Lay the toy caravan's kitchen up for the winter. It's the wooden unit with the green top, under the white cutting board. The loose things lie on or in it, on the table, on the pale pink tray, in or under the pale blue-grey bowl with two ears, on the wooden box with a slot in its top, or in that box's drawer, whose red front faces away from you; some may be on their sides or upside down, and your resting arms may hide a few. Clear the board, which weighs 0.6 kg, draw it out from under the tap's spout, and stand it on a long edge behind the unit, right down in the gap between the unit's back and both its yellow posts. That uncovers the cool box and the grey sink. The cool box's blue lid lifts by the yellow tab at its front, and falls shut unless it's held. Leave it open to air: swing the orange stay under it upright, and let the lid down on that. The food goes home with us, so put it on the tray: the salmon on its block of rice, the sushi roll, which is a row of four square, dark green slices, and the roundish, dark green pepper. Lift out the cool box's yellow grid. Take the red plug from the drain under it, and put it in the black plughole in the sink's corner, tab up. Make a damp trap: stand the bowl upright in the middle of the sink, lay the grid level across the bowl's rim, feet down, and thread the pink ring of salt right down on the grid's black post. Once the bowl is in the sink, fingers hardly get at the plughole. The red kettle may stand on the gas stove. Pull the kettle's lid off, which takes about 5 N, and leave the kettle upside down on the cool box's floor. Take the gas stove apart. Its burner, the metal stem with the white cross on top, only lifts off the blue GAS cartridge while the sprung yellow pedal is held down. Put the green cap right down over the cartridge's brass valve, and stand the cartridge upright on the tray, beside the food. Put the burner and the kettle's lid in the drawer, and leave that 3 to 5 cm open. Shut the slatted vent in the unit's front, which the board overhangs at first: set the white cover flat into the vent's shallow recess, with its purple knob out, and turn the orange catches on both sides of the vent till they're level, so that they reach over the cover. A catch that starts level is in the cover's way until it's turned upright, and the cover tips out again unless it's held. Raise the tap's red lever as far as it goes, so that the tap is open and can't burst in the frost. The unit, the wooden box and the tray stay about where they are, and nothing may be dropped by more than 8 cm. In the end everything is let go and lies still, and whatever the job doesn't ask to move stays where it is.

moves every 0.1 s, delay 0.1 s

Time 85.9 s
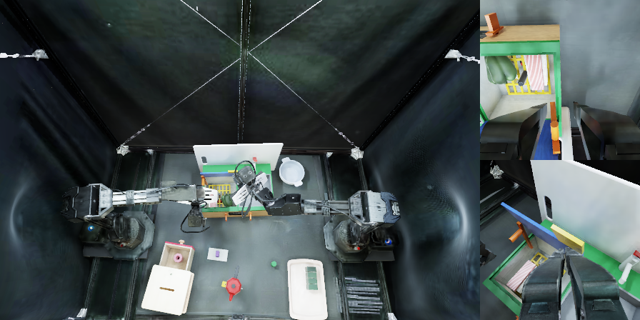C565 R499746348445544570578498562000 L467766332499596527600500503028

R507507472 L501498499
R513506468 L501498499
R514502470 L501498499
R513502475 L501498499
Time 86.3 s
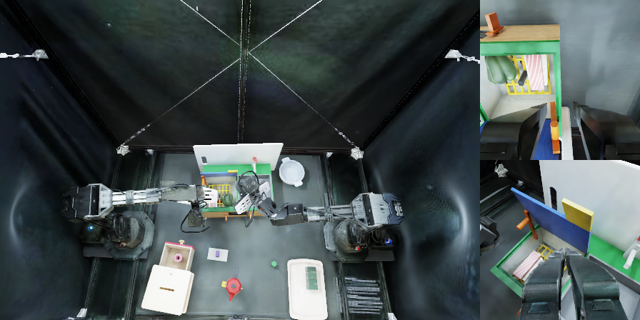C565 R502748338443542571578499563000 L467766332500596527600500503028

R508502485 L501498499
R504502492 L501498499
R502502496 L501498499
R501502496 L501498499
